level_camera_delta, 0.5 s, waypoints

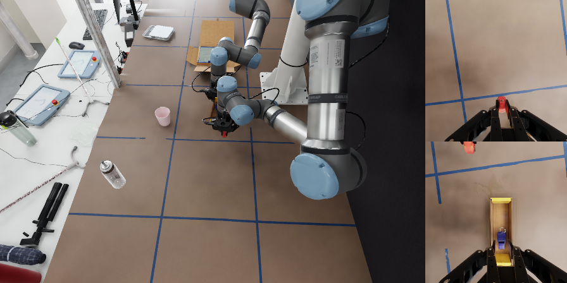R 22 974 936, 0 100 0, -99 0 13, 33. L 53 941 706, 0 100 0, -98 0 18, 20. Camera 1020, 0 82 57, 100 1 0

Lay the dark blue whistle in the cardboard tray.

R500483500500500500498 L500500500500500500480
